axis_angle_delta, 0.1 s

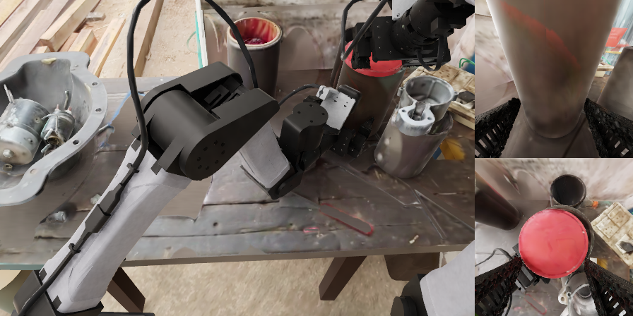R 412 -238 190, 53 5 -85, 8 -100 -1, 93. L 426 -216 55, 74 -67 -8, -67 -74 0, 94. Camera -85 -8 548, 62 3 -79, 3 -100 -1

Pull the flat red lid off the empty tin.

right position: -0.1 0.1 -0.4; rotation: 0.01 0.27 0.96 0.5; gripper: 9.4
left gripper: 9.4
